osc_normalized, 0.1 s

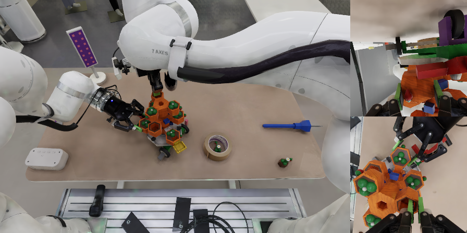R 428 77 234, -1 0 -100, 94 33 -1, 11. L 371 132 107, -43 -86 -26, 89 -45 0, 53. Camera -10 -1 721, 56 2 -83, 0 -100 -2

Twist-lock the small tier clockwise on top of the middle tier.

[-0.003, -0.001, -0.021, 0.000, 0.000, 0.000, 1.00, 0.000, 0.000, 0.000, 0.000, 0.000, 0.000, 0.70]
